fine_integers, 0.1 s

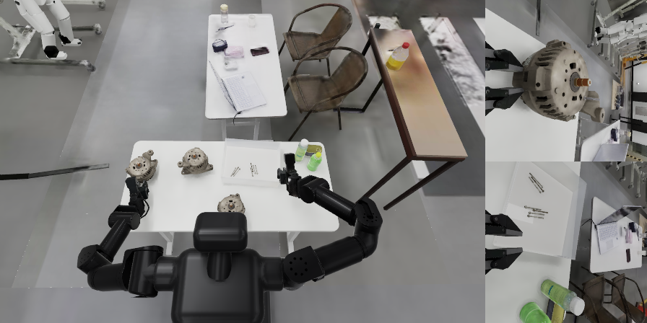R 524 -284 213, 70 11 -71, 15 -99 0, 18. L 516 466 71, 83 16 -53, 19 -98 0, 24. Camera -107 -46 1430, 49 -3 -87, -1 -100 3
52445,-28416,21332,-28436,-2159,-11745,1780,51590,46627,7142,-26527,-2574,-14752,2400

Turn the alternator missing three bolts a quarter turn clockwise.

52445,-28427,21341,-28440,-2131,-11759,1848,51521,46819,7041,-26604,-2371,-14804,1220
